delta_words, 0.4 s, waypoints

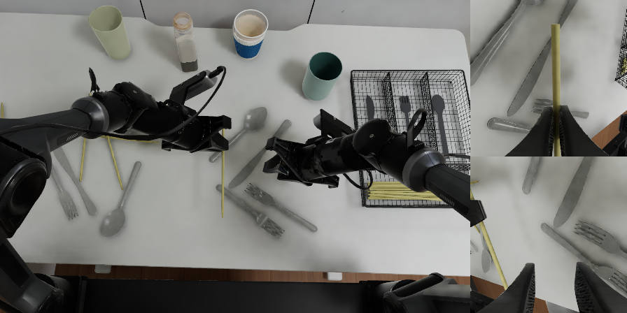R 93 720 229, -58 81 8, 77 58 -26, 28. L -12 735 285, 68 74 0, 74 -68 1, 4. Camera 845, 2 94 33, 100 -2 0

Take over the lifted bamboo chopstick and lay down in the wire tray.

R left 60 up 14 away 5 tipaway 5 ccw 13 tipleft 6 open 1 L right 3 up 1 away 2 tipaway 0 close 4
